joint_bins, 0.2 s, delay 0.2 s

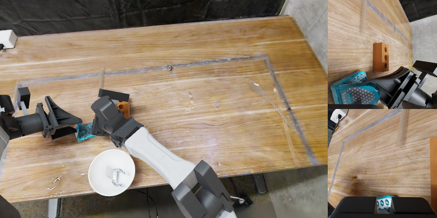R joints 38 151 129 -16 -3 47, 511 195 31, 60 52 -60, 9 -79 -60, 0. L joints 16 135 111 -46 62 -9, 490 234 99, 41 -80 -44, -3 -49 87, 73. Camera 151 2 753, 49 -7 -87, -14 -99 0

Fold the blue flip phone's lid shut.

122 108 98 139 124 123 0 122 126 127 130 119 136 254
